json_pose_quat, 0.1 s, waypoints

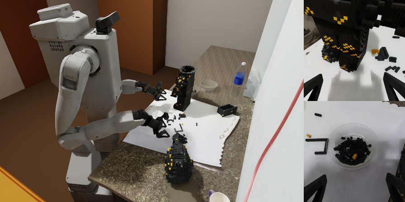R 462 -149 117, 73 19 -65, 23 -97 -3, 89. L 441 253 122, 92 2 -38, 2 -100 -2, 89. Camera 450 -1053 964, -7 82 -56, 100 9 0
{"right": {"position": [0.462, -0.149, 0.117], "rotation": [0.060, -0.904, -0.098, -0.413], "gripper": 0.089}, "left": {"position": [0.441, 0.253, 0.122], "rotation": [0.011, -0.831, -0.002, -0.556], "gripper": 0.089}}

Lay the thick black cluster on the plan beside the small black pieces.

{"right": {"position": [0.482, -0.132, 0.113], "rotation": [0.049, -0.916, -0.117, -0.381]}, "left": {"position": [0.441, 0.255, 0.122]}}
